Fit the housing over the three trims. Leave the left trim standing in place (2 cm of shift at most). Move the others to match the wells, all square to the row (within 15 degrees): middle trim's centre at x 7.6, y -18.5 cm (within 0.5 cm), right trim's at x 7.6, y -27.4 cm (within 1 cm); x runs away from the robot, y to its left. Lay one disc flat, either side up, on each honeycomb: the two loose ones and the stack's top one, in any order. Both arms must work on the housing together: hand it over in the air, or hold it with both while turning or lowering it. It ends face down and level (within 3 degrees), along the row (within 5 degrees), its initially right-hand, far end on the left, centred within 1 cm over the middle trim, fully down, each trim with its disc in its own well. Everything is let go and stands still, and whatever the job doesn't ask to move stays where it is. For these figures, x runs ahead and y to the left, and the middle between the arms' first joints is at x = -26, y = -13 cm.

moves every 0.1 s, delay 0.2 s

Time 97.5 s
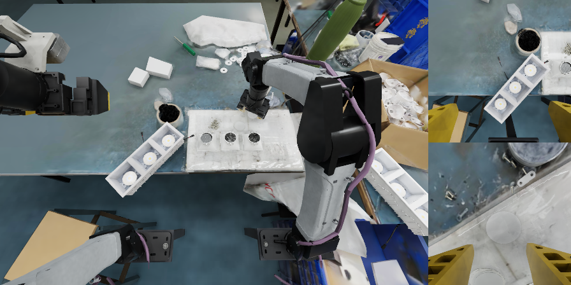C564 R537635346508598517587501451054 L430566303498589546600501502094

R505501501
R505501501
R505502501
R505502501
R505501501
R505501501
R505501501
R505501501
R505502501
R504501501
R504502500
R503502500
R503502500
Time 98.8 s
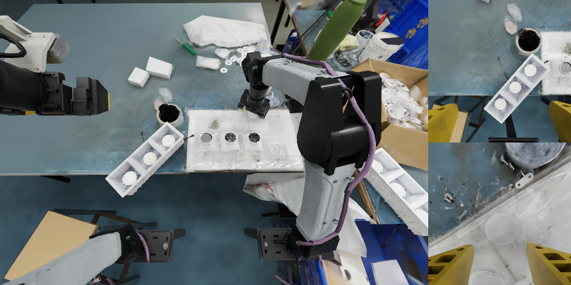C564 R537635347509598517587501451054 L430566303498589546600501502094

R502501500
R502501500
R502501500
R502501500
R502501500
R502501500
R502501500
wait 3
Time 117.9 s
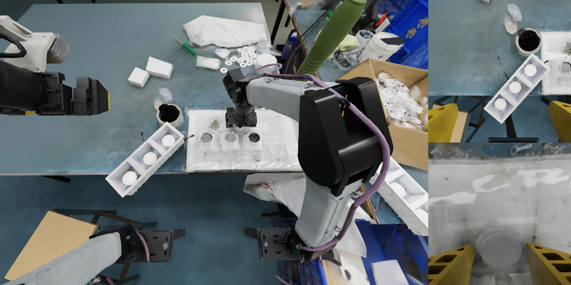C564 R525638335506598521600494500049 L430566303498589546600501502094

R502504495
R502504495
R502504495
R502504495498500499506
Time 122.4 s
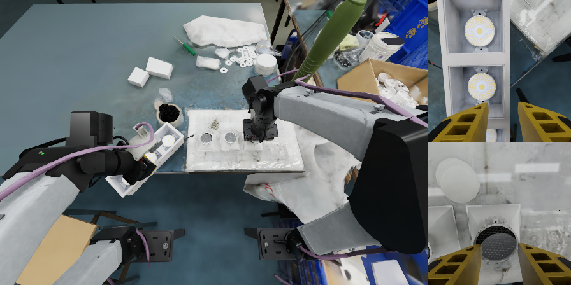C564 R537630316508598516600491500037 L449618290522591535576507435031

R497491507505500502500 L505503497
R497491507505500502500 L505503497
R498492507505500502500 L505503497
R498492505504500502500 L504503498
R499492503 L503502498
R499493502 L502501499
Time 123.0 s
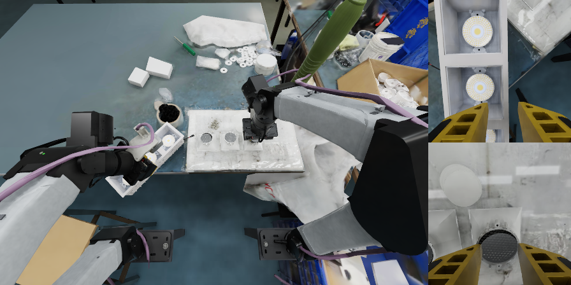C564 R536630317507598518600492500037 L450618290523591534575506435031

R500494501 L501501500
R500494501
R500494500
R500494500
R500494500
R500494500
R500494500
R500494500
R500493500
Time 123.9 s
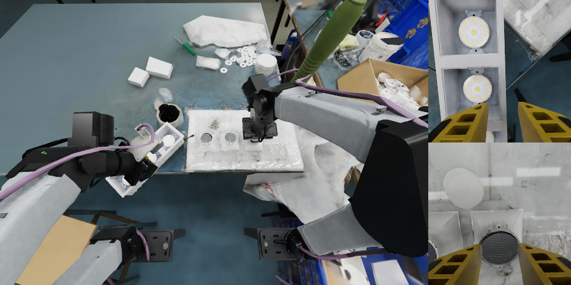C564 R536629318507598519600493500037 L450618290524591534575505434031

R500493501
R500494500
R501495500
R501496500
R501496500
R500496500
R500496500
R500496500
R500497500 L500509502501499498500
R500499499 L501516503501499497500
L501518504501499496500
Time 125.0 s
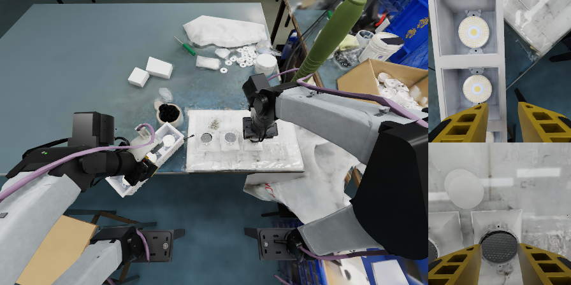C564 R536629318507598520600493500037 L450619290524591534575505434031

R500499499500500500514 L500514506502499498500
R500498500500500500511 L499509508504500499500
R499498500500500500506 L500507508504500499500
R499498500 L500507506
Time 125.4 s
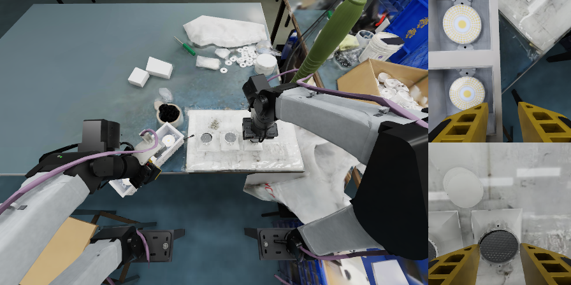C564 R536629317507598519600493500045 L451625289527591532575502434031

R499498501 L499505505
R500498501 L499505505
R499498500 L499505505
R499498500 L499506504
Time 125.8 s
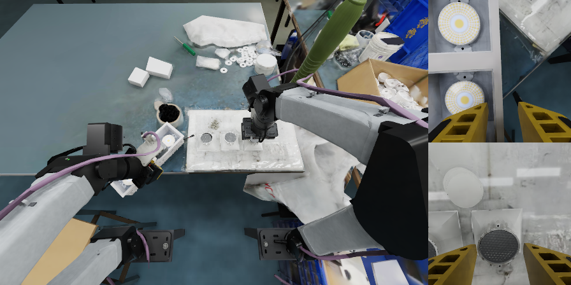C564 R536629317507598519600493500048 L452628290528590534574502433031

R499498500 L499504503
R499498500 L499501503
R500498501 L499499503
L499499502
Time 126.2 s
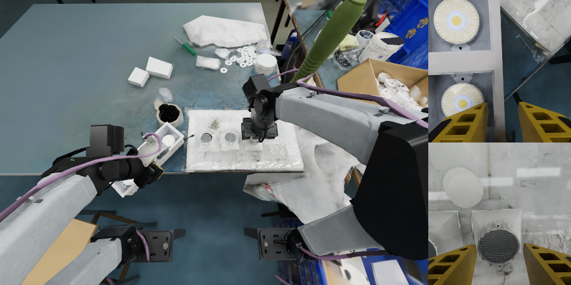C564 R536629317507598519600493500048 L452630291528590534574502433031

R500498501
hold
R499498500
R499498500
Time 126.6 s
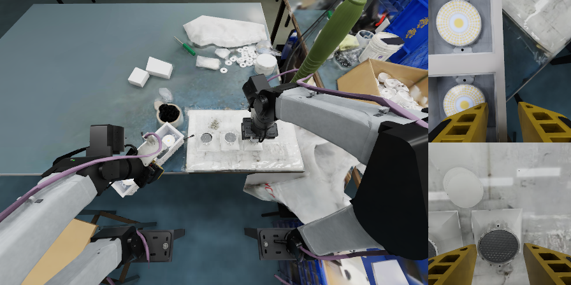C564 R536629317507598519600493500048 L451630291528590535574503433031

R499498501
R500498501
R500498501
R499498501
R499498501
R499498501
R500498501
R500498501
R500498501
R499498501
R499498501
R499498501
R500498501
R500498501
R500498501
R499498501
R499498502
R496483500501500501500 L500500500500500500469
R493469499501499502500 L500500500500500500469
R493466500502499503500 L500500500500500500488
R485465495503500507540 L501501499499500500492
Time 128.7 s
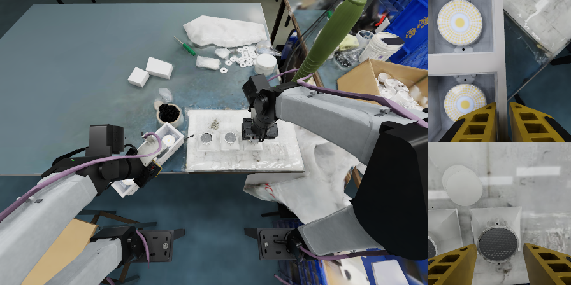C564 R536628317507598519600493500048 L451630291527590535575503434010

R476470487501500510540 L501501499499501500492
R469472481500500513528 L501501499499501500492
R474478486500500511507
R473478487501501513500
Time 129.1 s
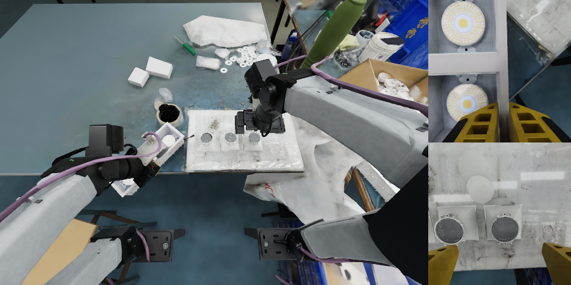C564 R532617316501597523600499500089 L451630291527589536575503434009

R471477487501502515500
R473481489501502513500
R480491493501501510500 L497491504501501500492
R489504498500501505500 L493480508503500500492
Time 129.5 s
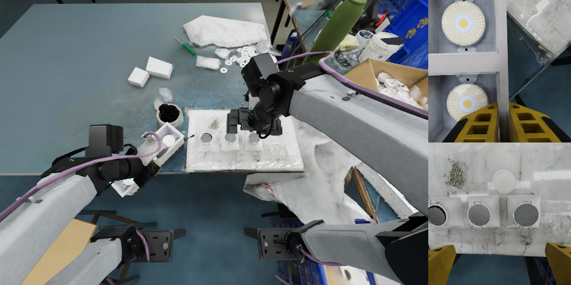C564 R525610312489596524599511501093 L451629291527589536575503434008

R494511500 L491468512505501501492
R495516501 L490456517508502502492
R496514500 L493447520510503502492
R496511501 L495445521512504502492
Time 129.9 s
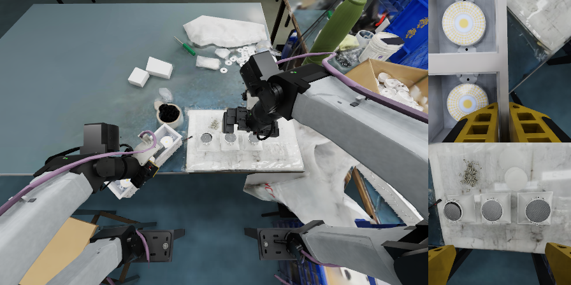C564 R522609311484595525599517500093 L449628290528590532577499436008

R495508501 L498448517511504502492
R495507501 L500454513510504502492
R496508500 L500463511509504501492
R496508500 L500466511510504501492
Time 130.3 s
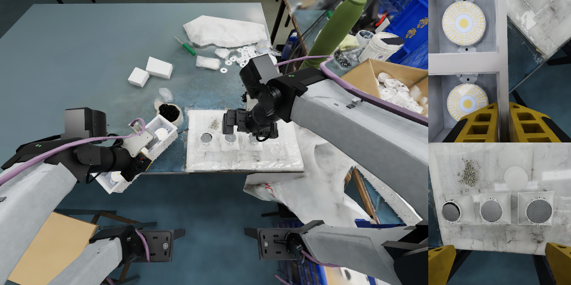C564 R522610311484595526599517500093 L448617292527590533577501436008

R496508500 L500467513511503501492
R496508500 L500466515512503501492
R497508500 L500464517513503501492
R497508500 L500464517513503501492
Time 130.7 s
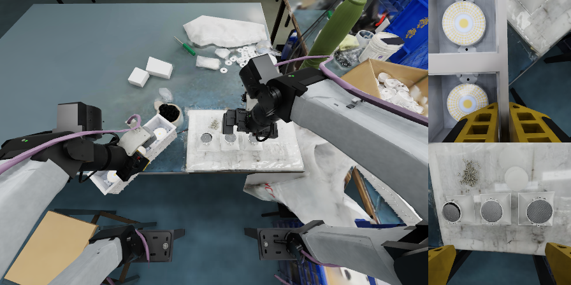C564 R522610311484595526599517500093 L448614291527591531577499436008

R497508500 L500464517513503501492
R497508500 L500466516513503501492
R496508500 L500469516512504501492
R497507500 L500472516512504501492
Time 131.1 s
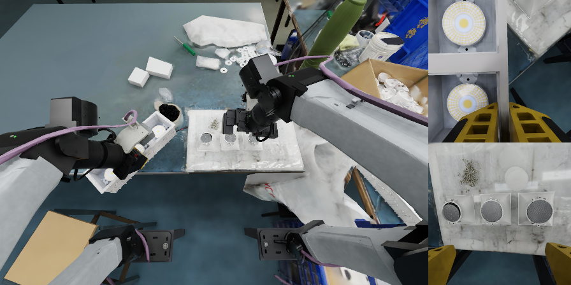C564 R522610311484595526599517500093 L447611291527591531577499436008

R497506500 L500474516513504501492
R498505500 L501475516513503501492
R499505500 L501476516513503501492
R499505499 L501476516513503501492
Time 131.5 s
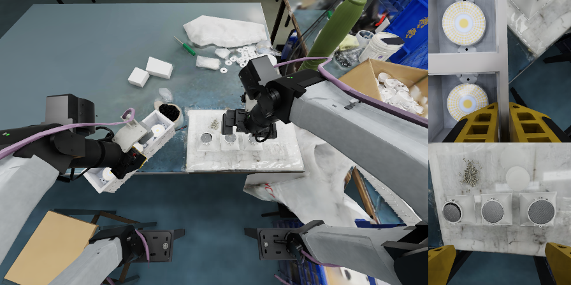C564 R521610311483595526598518500093 L447609291527591531576499436008

R499505499 L501476516512503501492
R499505499 L501476516512503501492
R499505499 L501476516513503501492
R499505499 L501475517513503501492
R499505500 L501475517513503501492
R499504500 L501475517513503501492
R499503501 L501475517513503501492
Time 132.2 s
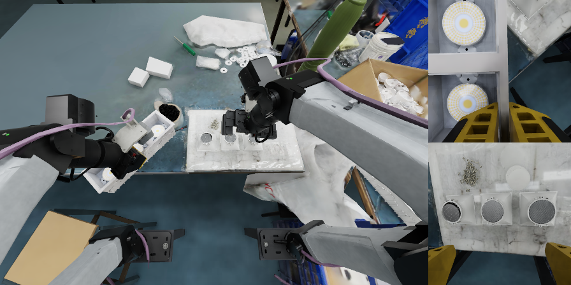C564 R521611311483595526598518500093 L447610291527591531576499436008

R499503500 L501475517513503501492
R499503500 L501478516512503501492
R500503500 L501484513509503501492
R500503501 L500492508506502501492
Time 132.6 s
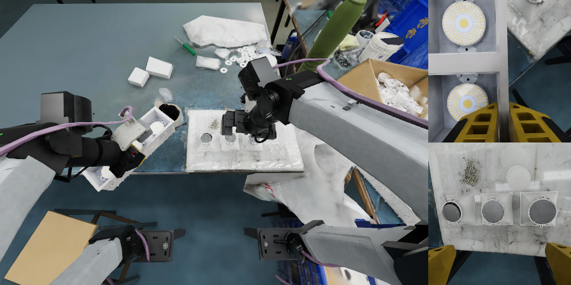C564 R521611311483595526598518500093 L447605293527589536576503435008

R500503500 L500497505503501501492
R500503500 L500498504
R500502500 L500498504
R500502501 L499498504
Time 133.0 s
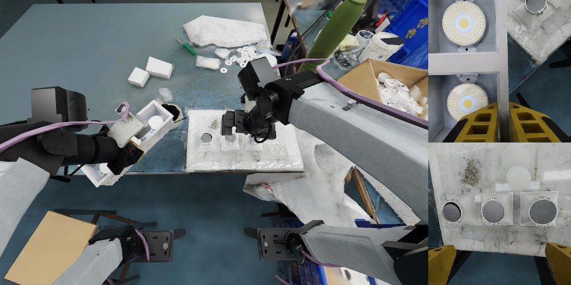C564 R521611311483595526598518500093 L447604294527588538575505434008

R500502501 L499498504
R500502500 L499498504
R500502501 L500498504
R500502500 L500498504
R500500499499500505500 L504484505502500499492
R499499497499501509500 L509470505501500498492
R500498497500501509500 L510468505
R499492497501501513500 L515472505497498492492
R496486497503501517500 L519482501490495485492
R495483496503500520500 L521491499485493479492
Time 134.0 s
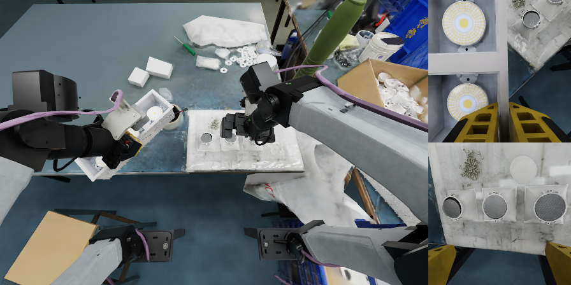C564 R520613309477595522597523499093 L449594296528586542574508434008

R493483495503500521500 L522495500485492477492
R491483495503499522500 L523496501486492475492
R490484494503499523500 L524496502486492474492
R490483494503499523500 L524494503486492473492
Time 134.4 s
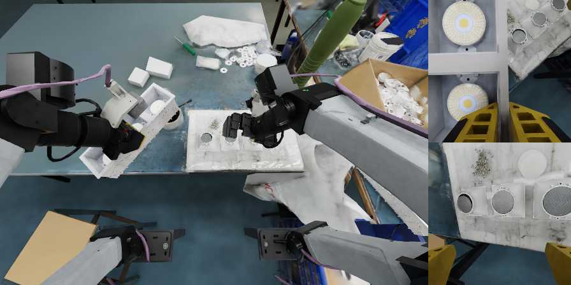C564 R520611307462590523592539497093 L454590297540584536578490438008

R490482495503499523500 L525493504487492473492
R490481497504499523500 L526492503487492472492
R491481498504499524500 L526491504487492471492
R491480499504499524500 L527491504487493471492
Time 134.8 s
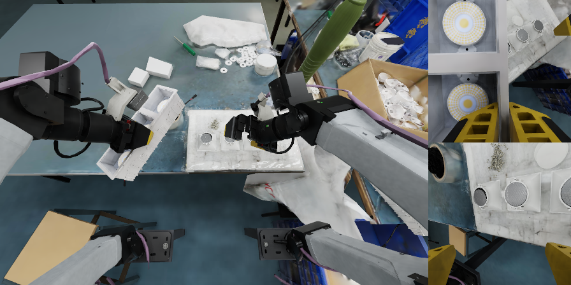C564 R518610304445581523582557496093 L460589298555578531578467446008

R492479499504499524500 L529493504486494470492
R491478500504499524500 L529494503485494470492
R492478501505499524500 L529496502484494469492
R493478502505499524500 L529497501484494468492
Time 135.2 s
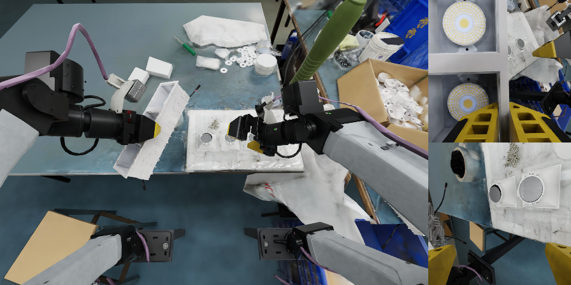C564 R517608302430568523569572495093 L465586301568567531572447456008

R494477503505498524500 L530496501484495468492
R495476505505498524500 L530493501485495468492
R495475505506498524500 L529488501486496468492
R496477505505498524500 L528484501487496467492
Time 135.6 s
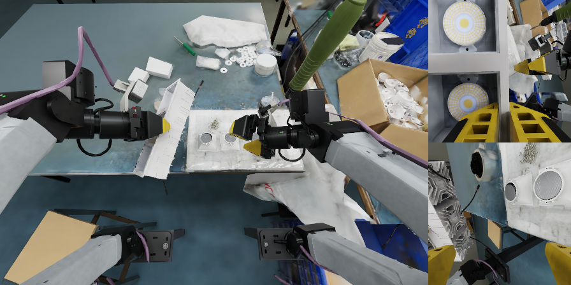C564 R516606302418552524552585493093 L471587303579553530561427470008

R497478505505498524500 L527482501488496467492
R498477507505498524500 L527481501489496467492
R498478507505498523500 L526480501490497469492
R499480507505498517500 L519479501493500475492
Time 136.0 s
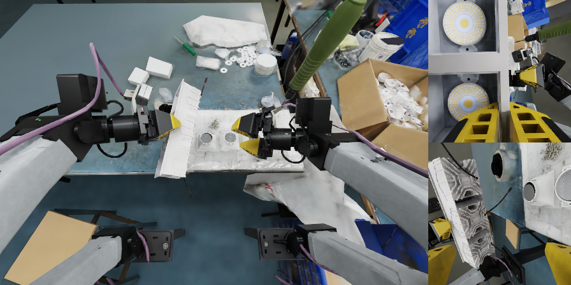C564 R515603302409533526533594493093 L478587304587536533543411485008

R499480506506498515500 L516478502496500478492
R500479507507499513500 L514479502498500481492
R501483505506499513500 L514484500498500483492
R502484505505499511500 L512486499498501485492
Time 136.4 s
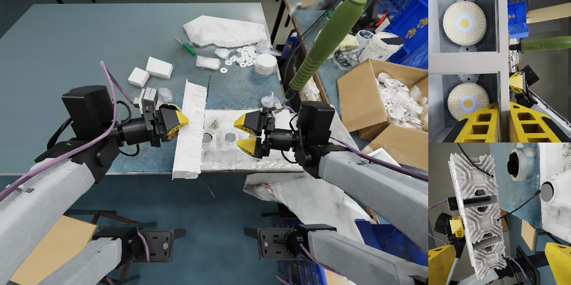C564 R514600304405518526516598493093 L483584306591520536523403496008

R502483505506499510500 L510487501498499486492
R502482505507500509500 L510489502498498487492
R503484504507500509500 L510494503497497488492
R503485503507500507500 L506496504498497491492
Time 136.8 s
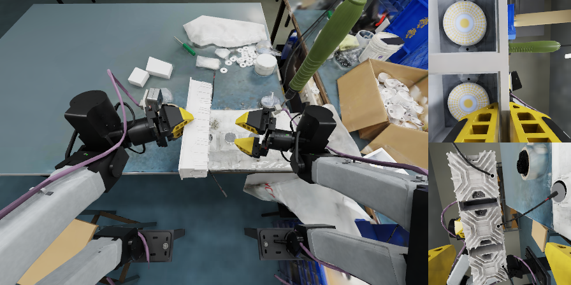C564 R513599304404507526506600492093 L487581305593509536509400499008

R503486503507500504500 L501497506499496494492
R503486502507500502500 L498497506501495496492
R503490502506500501500 L498500506501495497492
R503493502505501500500 L498502505500495498492
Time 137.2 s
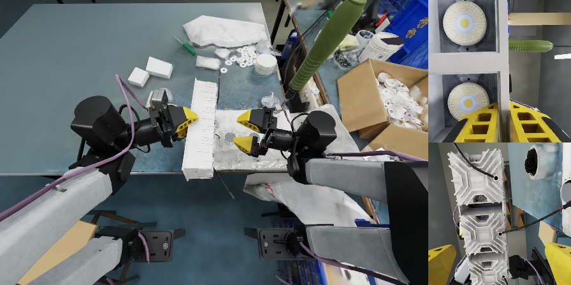C564 R513597305403501525499600493093 L489579305594503534502400502008

R503494502505501500500 L498504505500495499492
R503495502504501500500 L498505505500495499492
R503495503504501500500 L498505505500496499492
R503495502504501500500 L498505505500496499492
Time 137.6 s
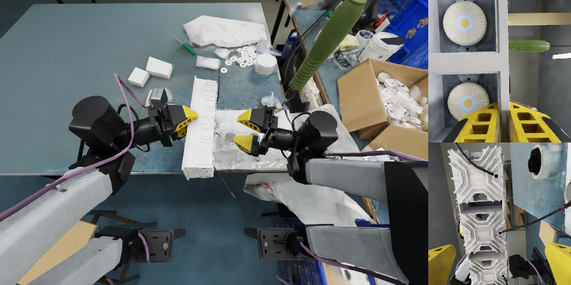C564 R513596305403500525498600494093 L489579305594502535501400502008

R503495502504501500500 L498505505500496499492
R503496503504501500500 L499505505500496499492
R503496502504501500500 L498505505500496499492
R503496502504501500500 L499504504500496499492
R503497502504501500500 L499502504500496499492
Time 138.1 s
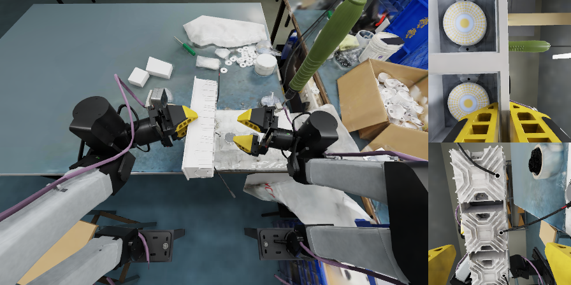C564 R513596305403500525498600495093 L489579305594502535501400502008

R503497502503501500500 L499502504500496499492
R503497502503501500500 L499502503500497499492
R503498502503501500500 L499502503501497499492
R503498502503501499500 L499502503
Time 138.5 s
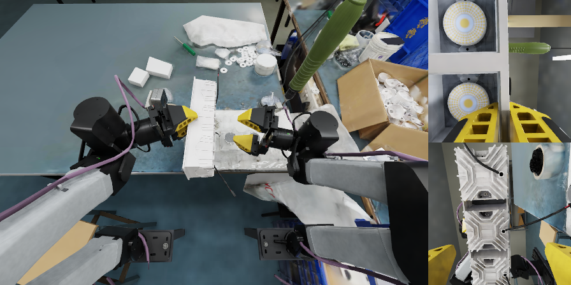C564 R513596305403499525498600495093 L489579306593502536501400502008

R503498502503501499500 L499502503
R503498502503501499500 L499502503
R503497503504501500500 L499503503
R503496502504501500500 L499503503
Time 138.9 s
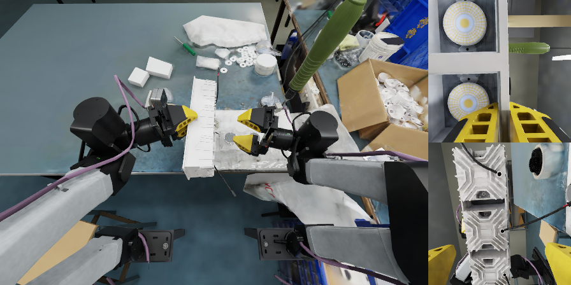C564 R513596305403500525498600495093 L489579306593501536501400502008

R503496502504501500500 L499502503
R502497502503501500500 L500501503
R502497502503501500500 L500501502
R502497502503501500500 L500501502
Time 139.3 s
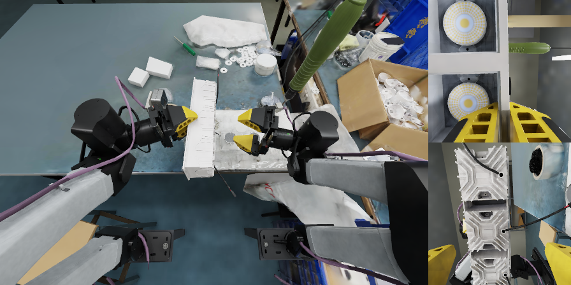C564 R513596305403500525498600495093 L489580305593501536501400502008

R502497502 L500501502
R493492499 L500501502
R485489497 L500501502
R484489497 L500501502
R483489497 L500501502
R486493500499503500500 L500501502
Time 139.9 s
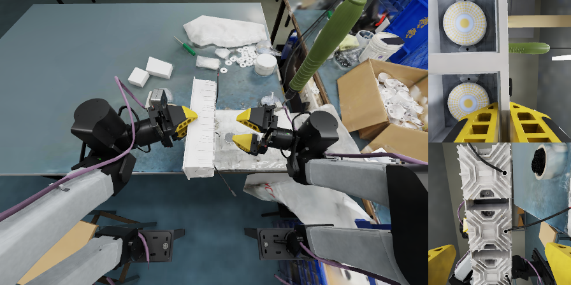C564 R512594304403499524498600498093 L489580306593501536501400502008

R487494501498503500500
R489494502498503500500
R492494503498503500500
R492495503499503500500
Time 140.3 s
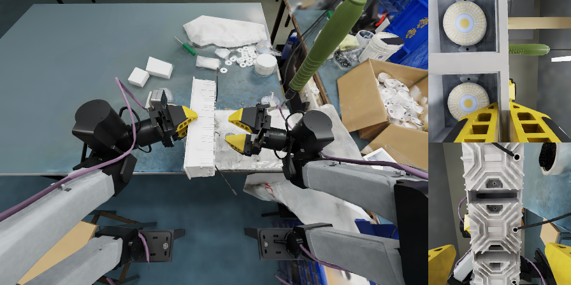C564 R507592302403499524498600498093 L489580306593501538500400502008

R491495503
R490495504
R491494504
R495494505
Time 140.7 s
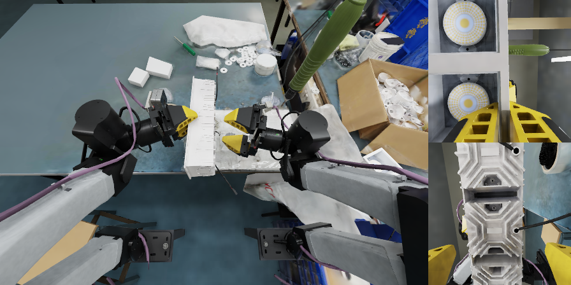C564 R504592302403499524498600497093 L489580306592501538500400501008

R497494505
R498493505
R498493504
R498493504
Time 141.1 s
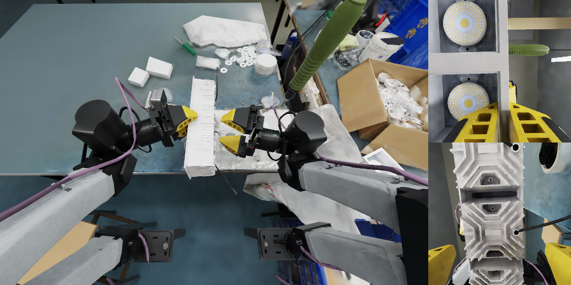C564 R503592302403500525499600496093 L489580306592501538500400501008

R498493504
R498493503
R498493503
R498493503
R498493503
R498493503
R498493503
R499494503
R499497502
